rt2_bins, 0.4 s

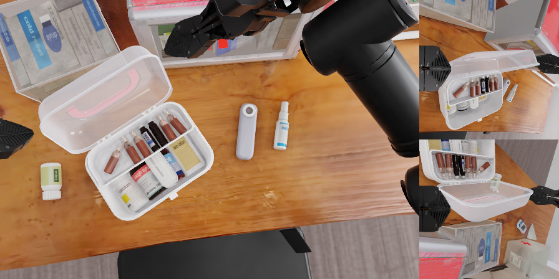R 474 23 224, -7 74 -67, 95 25 18, 0. L 351 286 221, 16 -65 -74, -94 -33 9, 0. Camera 197 -3 840, 18 -2 -98, -12 -99 0

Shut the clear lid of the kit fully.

0 122 139 128 128 128 128 255 132 116 128 128 128 128 255
